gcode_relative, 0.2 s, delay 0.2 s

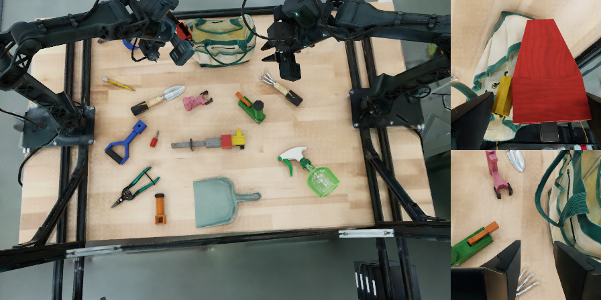R 120 -123 175, 7 66 -74, 99 2 11, 26. L 204 98 157, 32 -50 -80, 87 48 5, 68. Camera -319 11 986, 22 -1 -98, -6 -100 -1

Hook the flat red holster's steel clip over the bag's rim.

T1 G91 G1 X0.0 Y0.0 Z0.0 A0.0 B0.0 C0.0 S26.6
T2 G91 G1 X-1.4 Y2.1 Z-9.6 A0.0 B0.0 C0.0 S27.7
